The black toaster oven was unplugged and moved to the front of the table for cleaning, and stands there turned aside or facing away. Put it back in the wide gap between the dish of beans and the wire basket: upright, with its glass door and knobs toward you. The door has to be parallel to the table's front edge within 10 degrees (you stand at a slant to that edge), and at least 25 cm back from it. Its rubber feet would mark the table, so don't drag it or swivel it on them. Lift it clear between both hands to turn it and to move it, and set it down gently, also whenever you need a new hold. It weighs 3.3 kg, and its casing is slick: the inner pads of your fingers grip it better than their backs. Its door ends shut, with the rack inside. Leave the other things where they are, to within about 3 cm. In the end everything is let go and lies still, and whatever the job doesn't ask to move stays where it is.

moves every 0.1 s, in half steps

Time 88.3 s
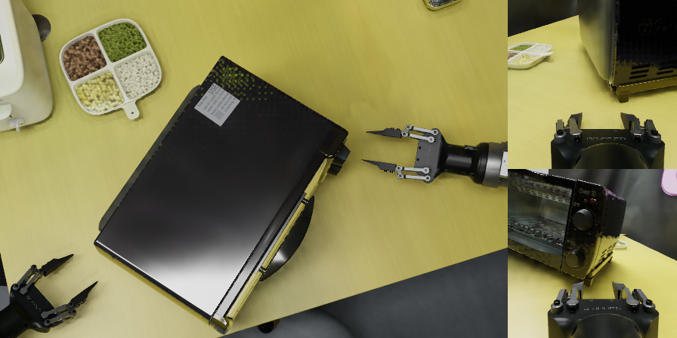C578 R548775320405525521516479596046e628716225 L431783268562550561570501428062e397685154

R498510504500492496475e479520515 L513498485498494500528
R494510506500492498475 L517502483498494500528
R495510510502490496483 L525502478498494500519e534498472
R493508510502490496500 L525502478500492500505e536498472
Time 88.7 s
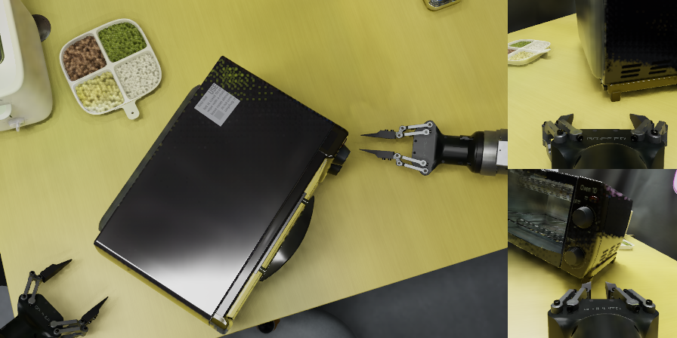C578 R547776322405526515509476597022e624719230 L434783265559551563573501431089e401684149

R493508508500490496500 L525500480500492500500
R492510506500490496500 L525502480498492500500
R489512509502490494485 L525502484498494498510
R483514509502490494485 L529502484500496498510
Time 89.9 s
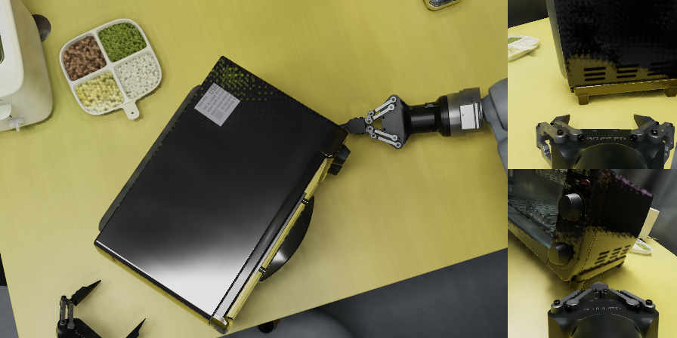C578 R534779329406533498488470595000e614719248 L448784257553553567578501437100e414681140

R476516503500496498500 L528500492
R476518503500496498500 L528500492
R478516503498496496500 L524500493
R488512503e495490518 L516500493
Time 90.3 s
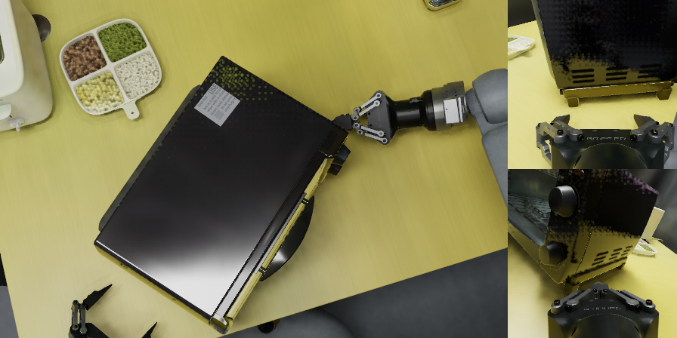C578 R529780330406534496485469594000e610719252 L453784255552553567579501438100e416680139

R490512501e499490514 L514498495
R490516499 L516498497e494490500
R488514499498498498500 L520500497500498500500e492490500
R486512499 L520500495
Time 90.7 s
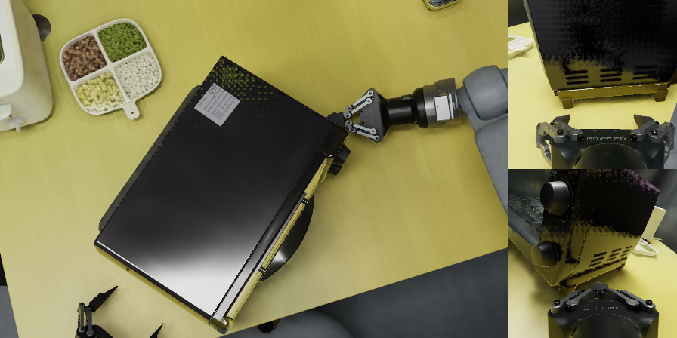C578 R526781331406534495484470594000e609719254 L456784254552553567579501439100e416679139

R490512499 L518498495
R492514498 L514500497
R492514498 L512500497
R494512498 L510500499e492494502
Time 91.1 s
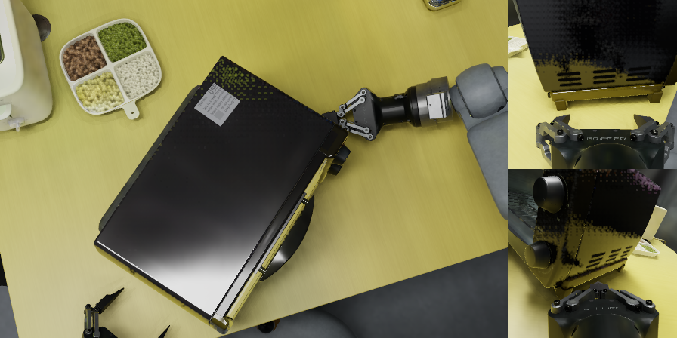C578 R523782332406534495484469594000e607719256 L458784254551553567579501439100e416679138

R496512498 L510500499e490494503
R496512498 L512500495
R498510498 L508498498
R498510498 L508498498
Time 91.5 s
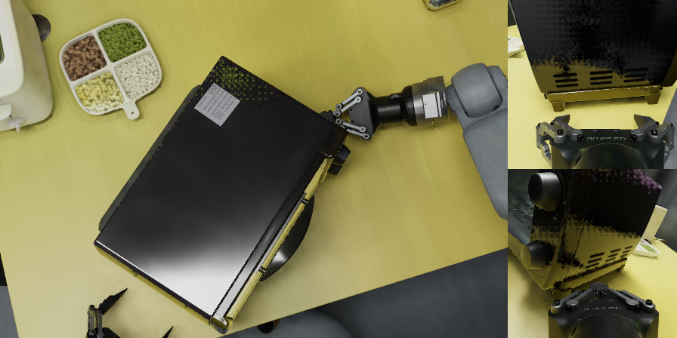C578 R522782332406534495484470594000e606719256 L459784253552553567579501439100e415678139

R496510498 L510500497
R494512496e502494506 L510500497
R494512496e502494506 L510500499e494496502
R498514496 L510500499e492496502
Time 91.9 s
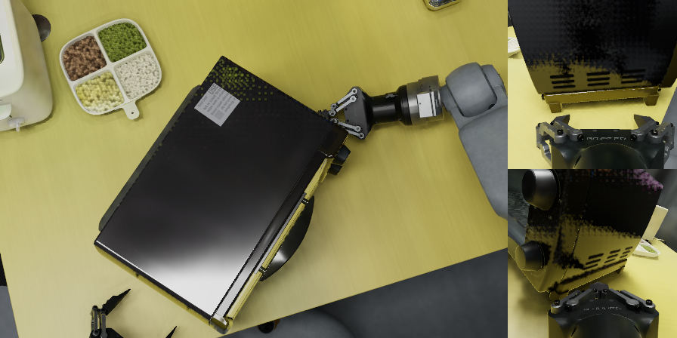C578 R520783332406534495484470594000e606719257 L461784253551553568579501439100e415678139

R498512498 L512500495
R494512498 L510500497
R496510498 L508500498
R500510498 L506500500
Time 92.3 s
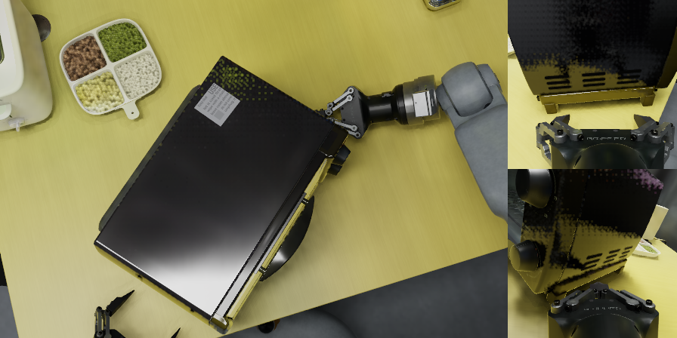C578 R519783333406534495484470594000e605719258 L462785253552553567579501439100e415678139

R504510496
R504510496
R504510496
R504510496
R504506496
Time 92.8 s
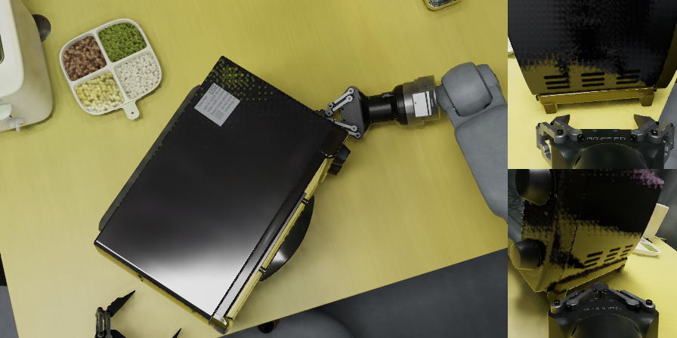C578 R519784333406534495484470594000e605719258 L463785253552553567579501439100e415678139

R502504496
R502504498
R502504498
hold
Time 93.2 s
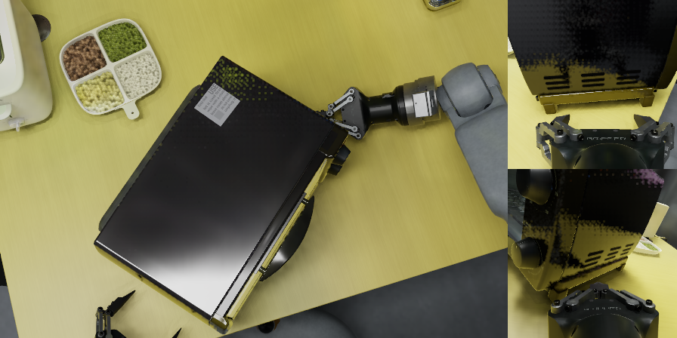C578 R519784333406535495484470594000e605719258 L463784253552553567579501439100e416678139

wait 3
R492504498502498500500 L502504506500494500500
R484508499500496502500 L507508512500492500500
R476510499500494504500 L511510511500492500500
R478508503500496506500 L509510513500490500500
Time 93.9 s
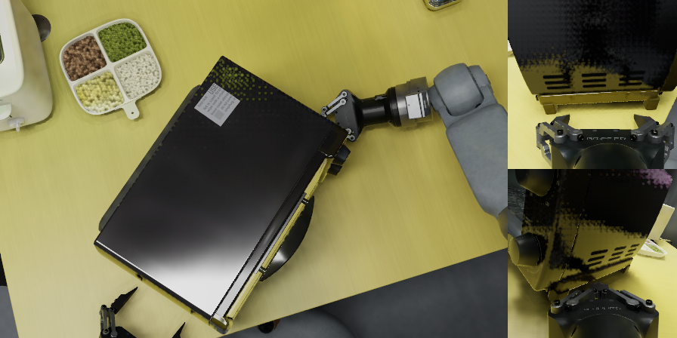C578 R516786332406533492481470594000e602720260 L464786255548553570582501443100e418680138

R480506505500496504500 L509512509498490498500e494510504
R488506505 L506510506500494500500e483504509
R486498505 L506506506
R486498503 L509502509
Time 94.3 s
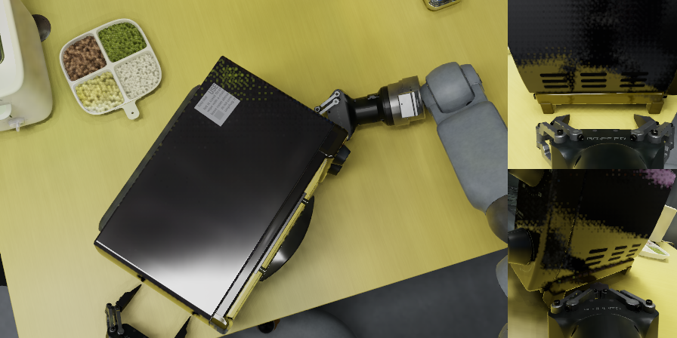C578 R513787332406532490480469593000e597720262 L465788257545553572585501447100e418682139

R482498501 L507500514
R484498499 L509500511e483508511
R486498499 L507500510e481506511
R488498499 L506500506
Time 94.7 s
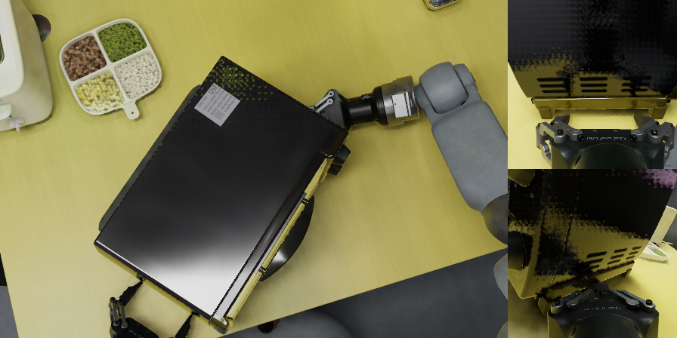C578 R511787332406532490480469593000e597720262 L467788259545553572585501447100e416684140

R488500499 L504498508
R488500499 L504500508
R488498499 L506500508
R488498499 L506500508
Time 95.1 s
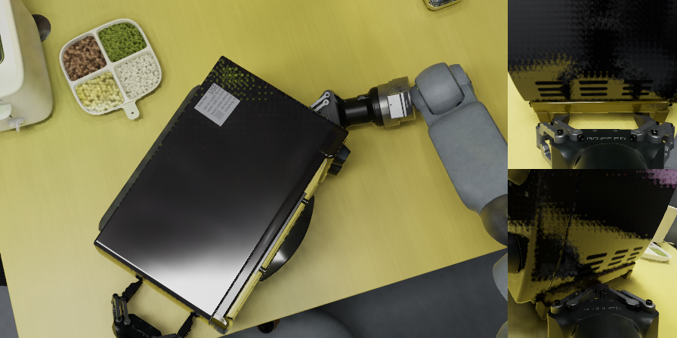C578 R509787331406532490480470593000e597721262 L468788261545553572585501447100e416685140

R490496501 L504498506
R488496501 L502498506e486502507
R484496499 L504500506e487504509
R486496499 L504500504
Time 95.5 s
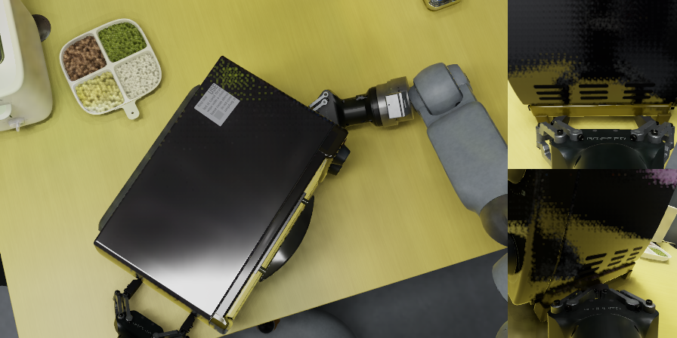C578 R508787332406532491481470593000e597721262 L469787262545553572585501447100e415686141

R486494499 L502498502
R486492497 L500496502
R484490497 L500494502
R484488497 L500494504
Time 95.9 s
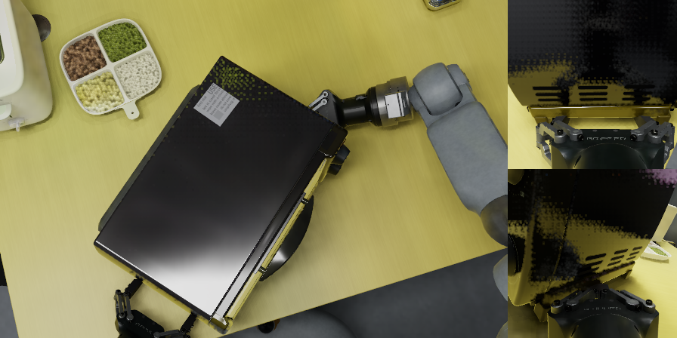C578 R508788332406533491481470593000e597721262 L469787262545553572585501447100e415686141

R482486497 L502490506
R480484497 L502488506
R480484497 L502488506
R480484497500498506500 L502490506
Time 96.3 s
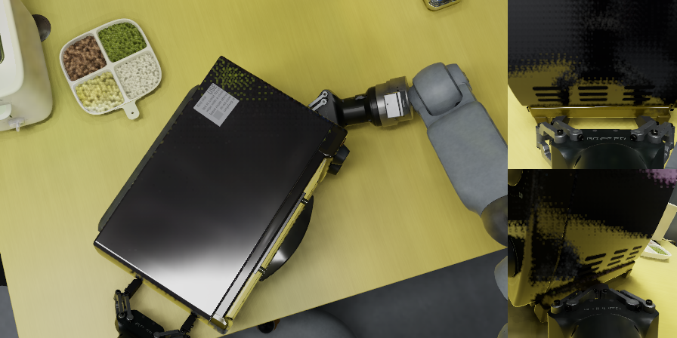C578 R508788332406534491481471594000e597721262 L469787262544554572585501447100e415686141

R482484497500498506500 L502490508
R482484497 L502490508
R482484497 L502490508
R482484497 L502490506
R482484497 L502490506
R482484497 L502490506
R482484497 L502492506
R482484497 L502492506
R482484497 L504492506
R482484497 L504492506
R482484497 L504494506
R482484497 L504494506
R482484497 L504492506
R482484497 L504492506
R482484497 L504494506
R482484497 L504494506
R482484497 L504492506
R482484497 L504492506
R482484497 L504494506
R482484497 L504494506
R482484497 L504492506
R480486499 L504492506
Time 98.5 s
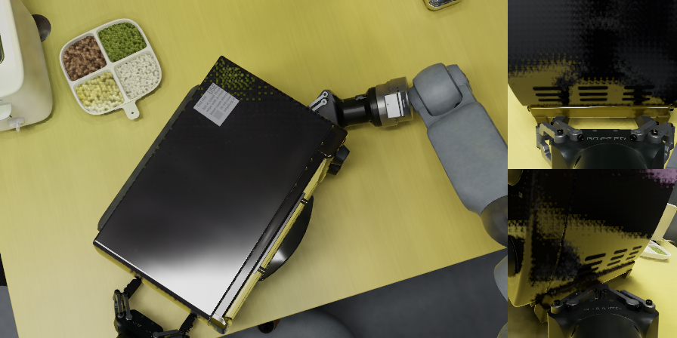C578 R508788332406533491481471594000e597721262 L468787262544554571585501447100e414686141

R480488501 L504494506
R476488503 L504494504
R474488506 L504494504
R472488506 L504494504
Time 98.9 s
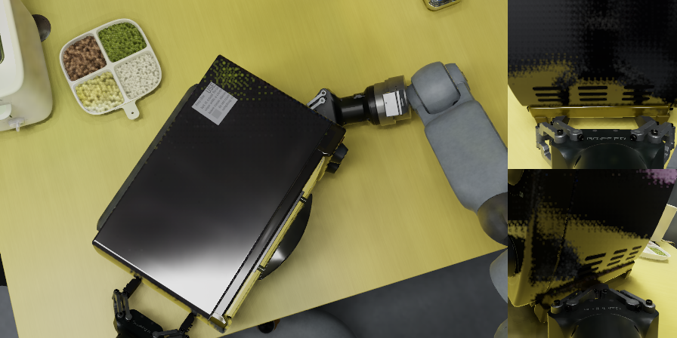C578 R507787333406532491481471594000e596721263 L468787262544554572585501447101e414686141

R472486504 L506492504
R472486502 L506492504
R472484502 L506490504
R474482502 L506488506
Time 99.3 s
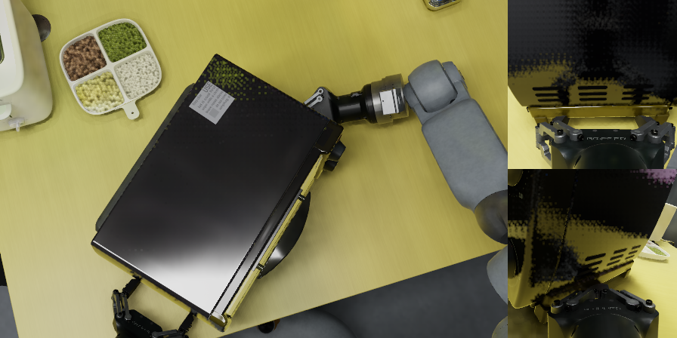C578 R506787333406533491481471594000e595721263 L468787262544554572585501447101e414685141

R476480499 L508486505
R476476499 L508486505
R478474499 L508484507
R478474499502496506500 L508484507
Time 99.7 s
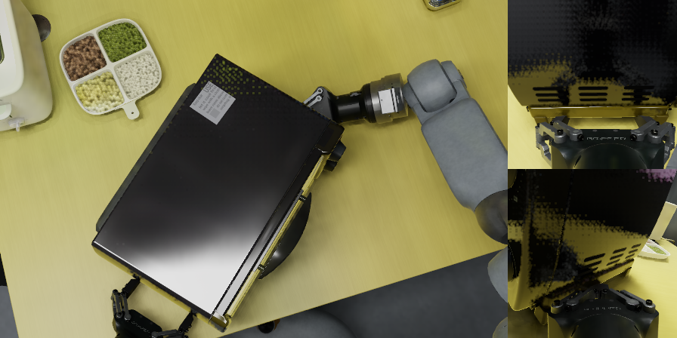C578 R506787333406533491481472594000e595721263 L468787262544555571585501447101e414685141

R478474501504496506500 L508486507
R478476501504496506500 L510488505
R478476501502498506500 L510488505
R478476501502498506500 L510488505
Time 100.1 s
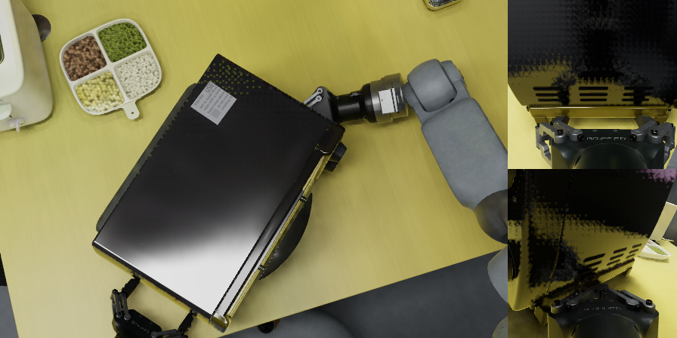C578 R506787333406533491481472594000e595721263 L468786262544555571585501447101e414685141

R478476501502498506500 L510488505
R478476501504498506500 L508488507
R478476501504498506500 L508488507
R478476501502498506500 L510488505
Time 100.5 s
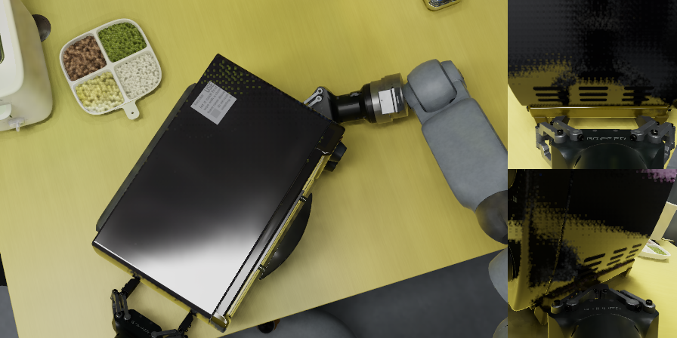C578 R506787333406534491481471594000e595721263 L468786262544555571585501447101e414685141

R478476501502496506500 L510488505
R478476501502496506500 L510488505
R478476501502498506500 L508488505
R478476501502498506500 L508488507
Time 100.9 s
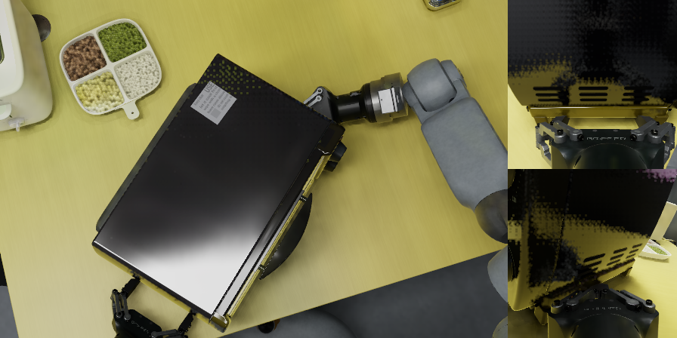C578 R506787333406534491481472594000e595721263 L468786262544555571585501447101e414685141

R478476501502498506500 L510488507
R478476501502498506500 L510490505
R478476501502498506500 L508488507
R476472501504498506500 L510486507
R476468499504498506500 L511484509
R476466499502496508500 L511482509502500498500
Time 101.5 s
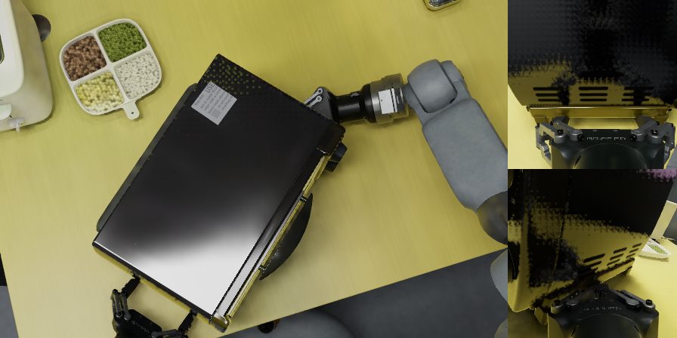C578 R506787333407534491481472594000e596721263 L468786262544555571585501447101e414685141

R474464500502496508500 L511480511
R472464502504498508500 L511480513
R472464504504498508500 L511482513504498496500
R472468502504496508500 L511484511
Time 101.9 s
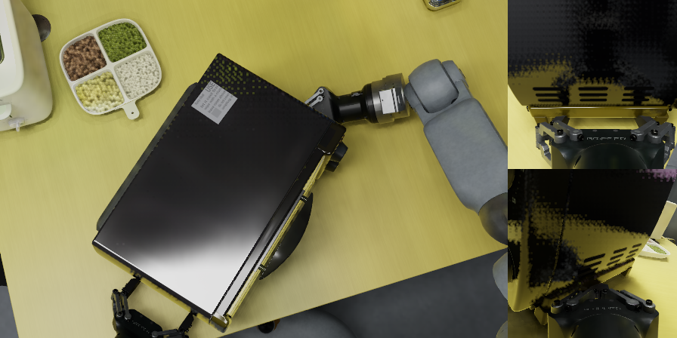C578 R507787333407535492481472594000e597721262 L468786262544556571585500447101e414684141

R472468500504496508500 L509484511
R472468502502496508500 L509484511
R472468502502496508500 L509484511
R470466502504496508500 L509484511
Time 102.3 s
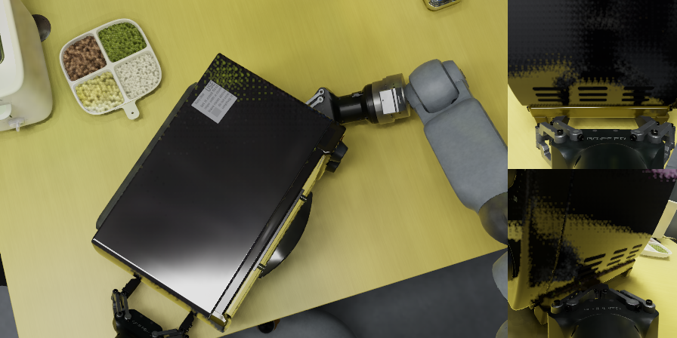C578 R507788333407535491481473594000e596721262 L468786262544555571585500448101e414684141

R470464504505498510500 L509484511
R470464504505498510500 L509484511
R470466502505496510500 L511484509
R470464502505496510500 L511484509
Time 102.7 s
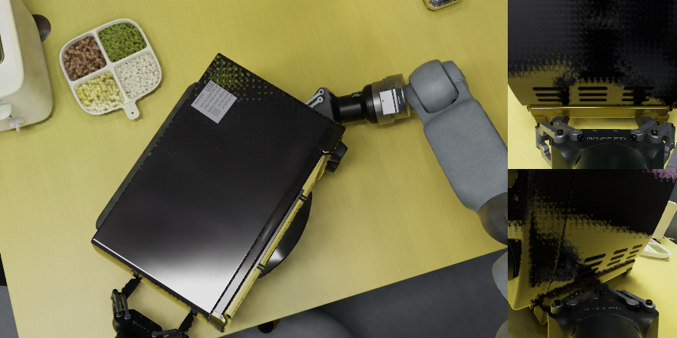C578 R507787333407535491481472594000e596721262 L468786262543555571585500448101e414684141

R470466504502498508500 L511484511
R470464504502498508500 L511484511
R500500500500500500500 L500500500500500500500
hold
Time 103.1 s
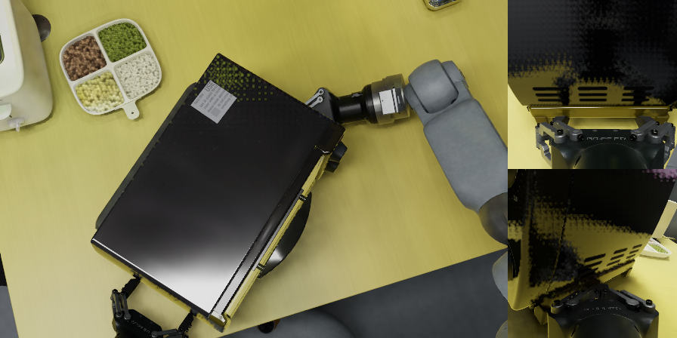C578 R507788333407535491481472594000e596721262 L468786262543556571585500448101e414684141

R498506502
R498506502 L504496502
R496506502 L504496502
R498504500 L504496502
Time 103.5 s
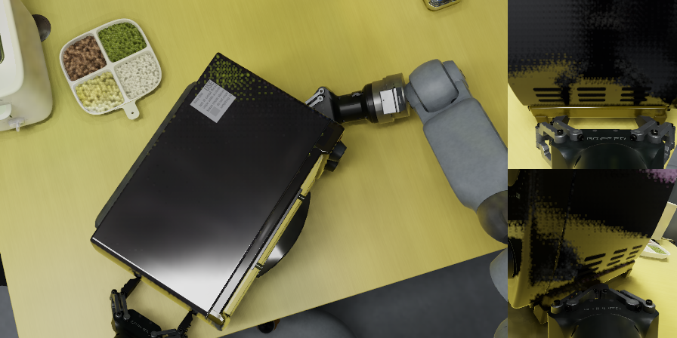C578 R507788333406534491481471594000e596720263 L467786262543556571585500448101e414684141

R498504498 L504496502
R498504498 L504496502
R502504498 L504498502
R506504498 L504500502
R508504500 L504500502
R512504499 L504502502502500498500
R510504503 L504504500504502498500
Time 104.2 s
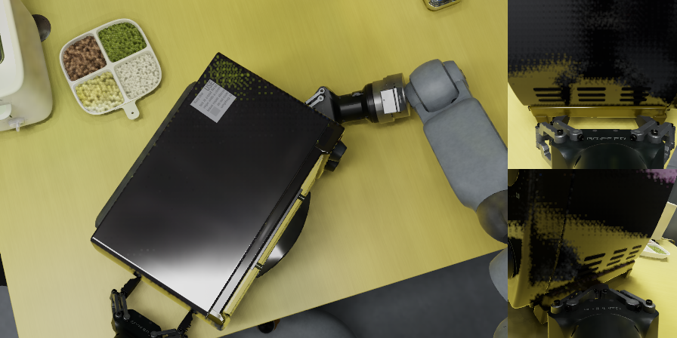C578 R507788333406534491481472594000e595720263 L467786262543555571585501448101e414684141

R508504507 L504506500
R506504508 L502508498
R504502508500502500500 L502508498
R501502510 L502508496
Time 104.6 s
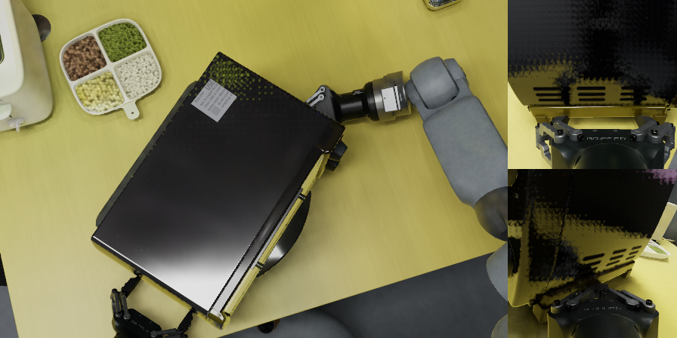C578 R507788334406534490480472594000e594720264 L468786262544554572585501447101e414685141

R497502510 L502508496500500498500
R496502508 L502508496
R500502504 L502508494
R502502504 L500508494
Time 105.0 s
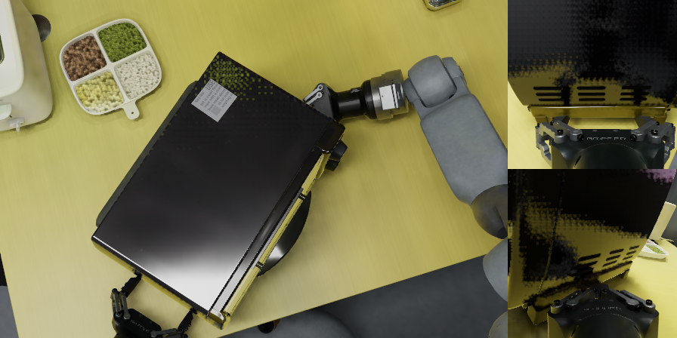C578 R506787335406533491481472594000e593720265 L468786263545553572585501447101e414685141

R502502502 L500508494
R502502502 L502508494
R504502502 L500508494
L500506496
L498506496
L498506496
L498506496
L498506496
L498504496
L498504496
L498504496
L498504498
hold
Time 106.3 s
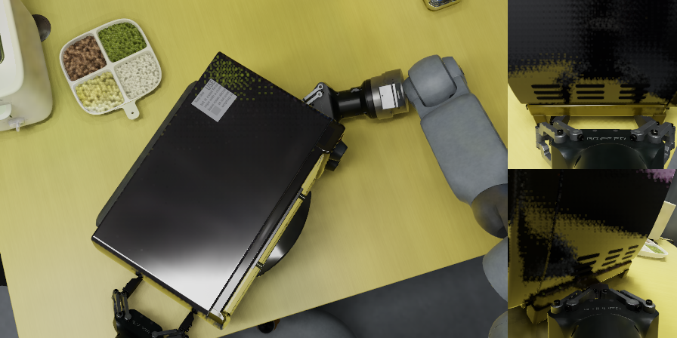C578 R506787335406533491481472594000e593720265 L468787262545553572585500447101e414686142

hold
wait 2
R498500500502500502500 L498500502
R494498500 L498500506
R490498501 L496500508
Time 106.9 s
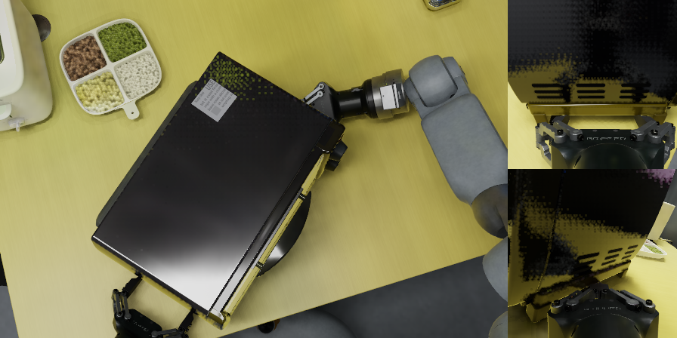C578 R507787336406533492481471594000e593720265 L468787263544553572585500447101e414686142

R488498499502498502500 L498500508502502500500
R488498497 L498500506
R488498497 L498500506
R488496497 L500496506
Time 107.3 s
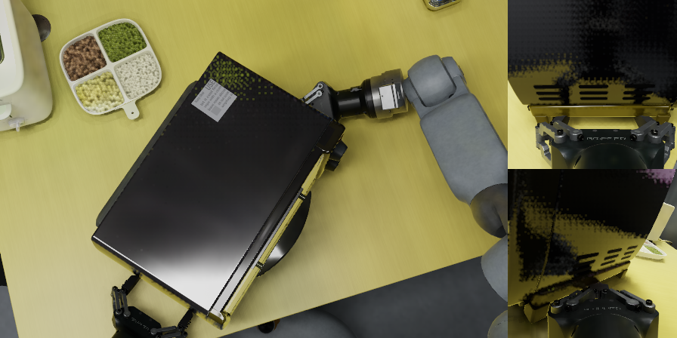C578 R506787336406533492481470593000e593720265 L468787263545553572585500447101e414687142

R488496497 L500496504
R488494497 L502492504
R486492497 L502492506
R486492497 L502490506
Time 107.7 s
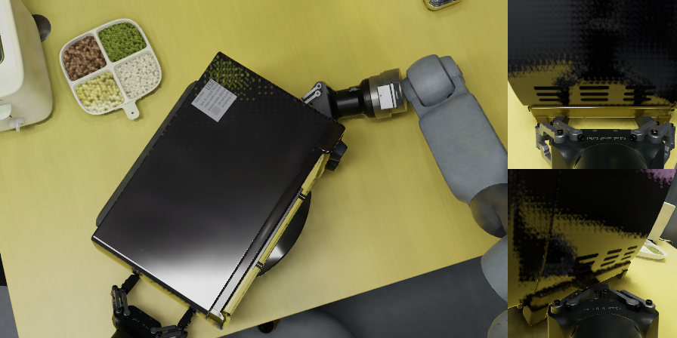C578 R506788336406533492481470594000e593720265 L468787264545553572585500447101e414687142

R486490497 L502488508
R486490497 L502488508
R488490499 L504488508
R490490499 L504490508
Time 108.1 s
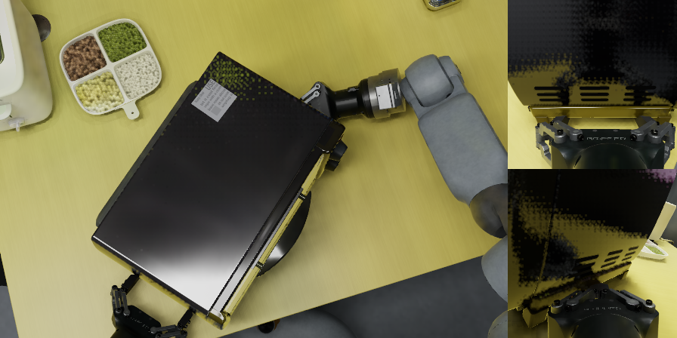C578 R505788335406534492481470594000e593720265 L467787264545554571585500447101e414687142

R490490499 L504490508
R490490499 L504488508
R488490499 L504488508
R490490499 L502490506
R490492499 L502490506
R490492501 L502490506
R490492501 L502492506
R492492498 L502492506
R492492500 L502492506
R492492500 L502492506
R492492500 L502492506
R492492500 L502492506
R492492498 L502492506
R492492500 L502492506
R492492500 L502492506
R492492498 L502492506
R492492500 L502492506
R492492500 L502492506
R492492498 L502492506
R492492500 L502492506
R492492500 L502492506
R492492500 L502492506
R492492500 L502492506
R492492498 L502492506
R492492500 L502492506
R492492500 L502492506
R492492500 L502492506
R492492500 L502492506
R492492498 L502492506
R492492500 L502492506
R490490499 L504490508
R488490499 L504488508
R486488499502498504500 L504486508
R484488499 L505484510504500498500
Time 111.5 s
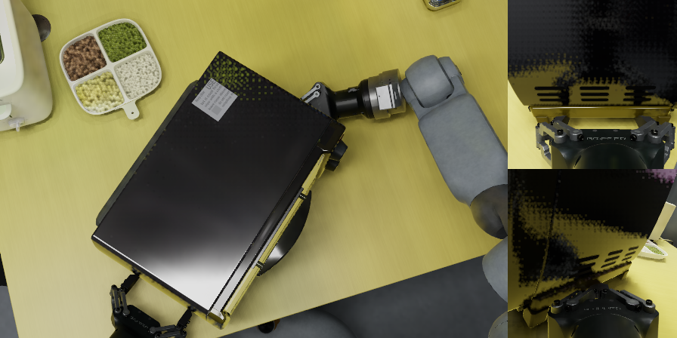C578 R505787335406534492481470594000e593720265 L467787264545554571585500447101e413686142

R484486497 L505484510
R482484497 L507482510
R482484497 L507484510
R484486499502496504500 L509484509
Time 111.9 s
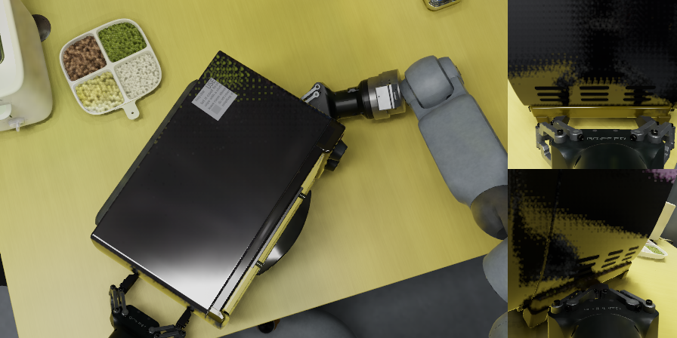C578 R505788335406534492481470594000e593720265 L467786264545554571585500447101e413686142

R484486499502496506500 L509486509
R484486499 L507486510
R484486499 L507486510
R484486499 L507486510
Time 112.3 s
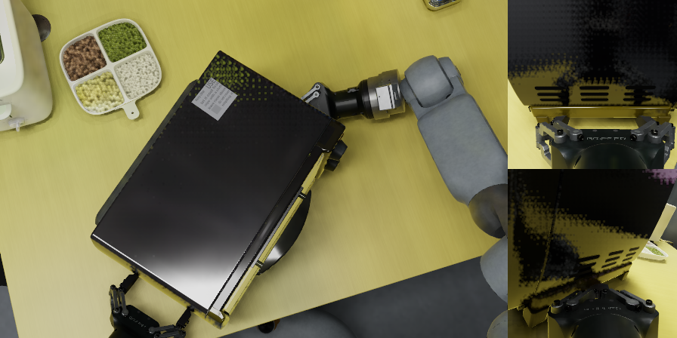C578 R505787335406533491481470594000e592720265 L467786264545554571585500447101e413686142

R484486499 L509486509
R484486499 L509486509
R484486499 L507486510
R484486499 L507486510
R484486499 L509486509
R484486499 L509486509
R484486499 L507486510
R482482499 L507486510
R478480499502498506500 L509486509
R476480497504496506500 L509486509
R474478498504496508500 L509486509
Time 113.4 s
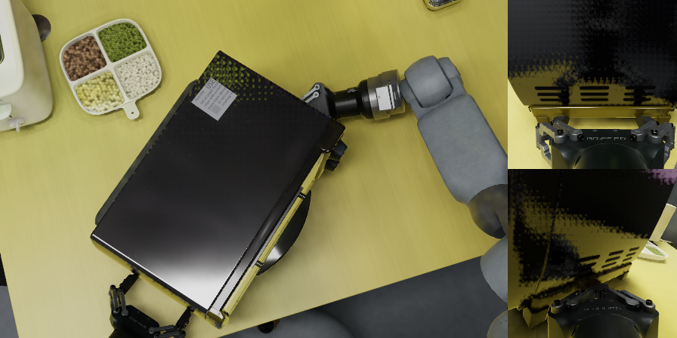C578 R505787335406533491481470593000e592720265 L467786264544554571585500447101e413686142

R476478497502496506500 L509486511
R476478497502498506500 L509486511
R476478499502498506500 L509486511
R476478497502496506500 L509486511
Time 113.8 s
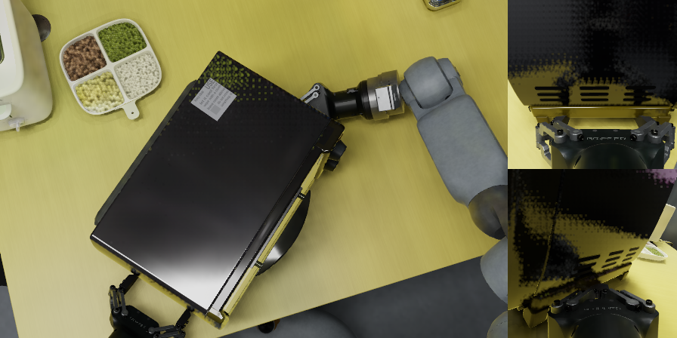C578 R505787335406533492481470593000e592720265 L467786264544554571585500447101e413686142

R478478497502496506500 L509484511506502498500
R478478499502496506500 L509484511506502498500
R478478499502496506500 L509486511
R476478499502496506500 L511486509
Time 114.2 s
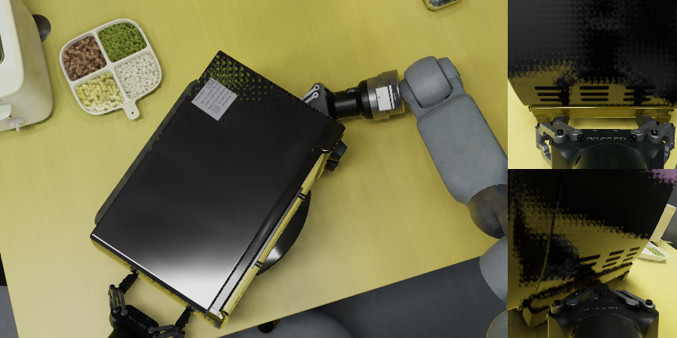C578 R505787335406532491481470593000e592720265 L467786264545554571585501447101e413686142

R476478499504498506500 L511486509
R478478499504498506500 L511486509
R478478499502496506500 L511486509
R478478499502496506500 L511486509
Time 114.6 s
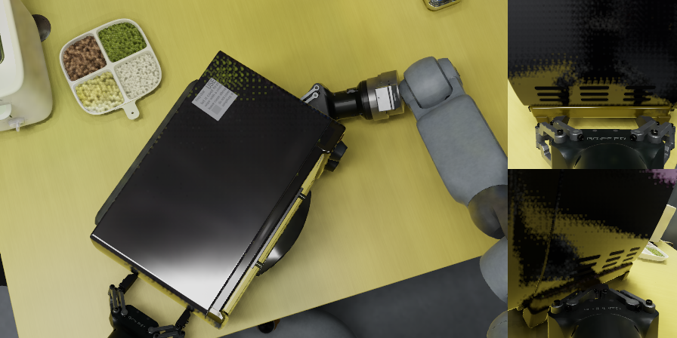C578 R504787335406532491481470593000e592720265 L467786264545554571585501447101e413686142

R478478499502496506500 L509486509
R478478499502498506500 L509486509
R478478499502498506500 L509486509
R476470499504496506500 L511482511
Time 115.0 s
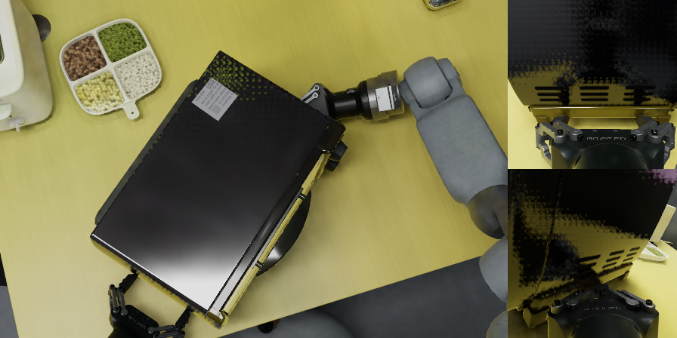C578 R504787335406532491481470594000e592721265 L467786264545554571585501447101e413686142

R474462500504496506500 L511478511
R476456499502496506500 L511472513
R480456499502498506500 L513466517506502496500
R490456505504500508500 L518464525506504496500
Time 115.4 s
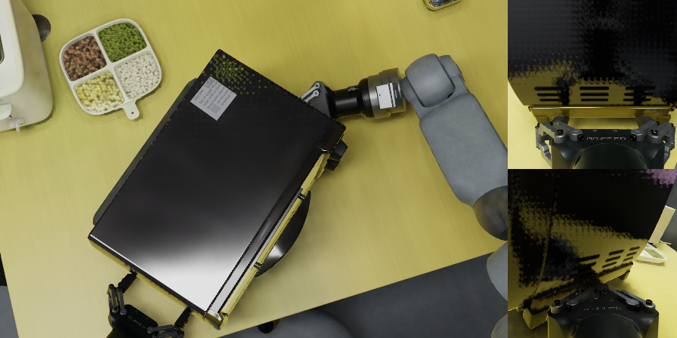C578 R505784335406533492481470594000e595720264 L467784264545554571584501446101e412685142

R496458508504502508500 L520464531506506498500
R501464512502504508500 L522470535506508498500
R503466514504504508500 L522474539506508496500
R503470512504506508500 L520478537504508496500
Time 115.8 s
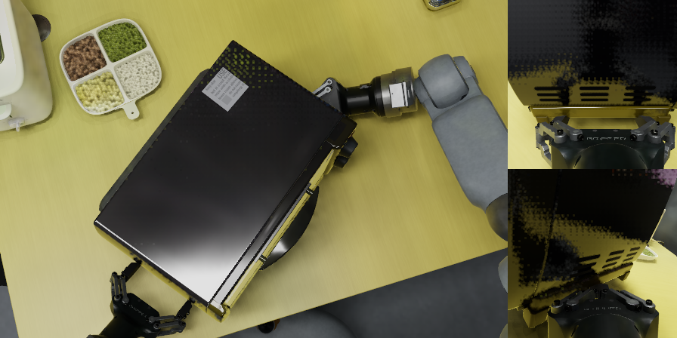C578 R510783337405532496486470594000e599720262 L469783268548554569582501442101e409688145

R503470512502506508500 L520478537504508496500
R503470512502504506500 L520478537506510498500
R503468514504504506500 L522478537506510498500
R497468510504502508500 L520480529506506496500
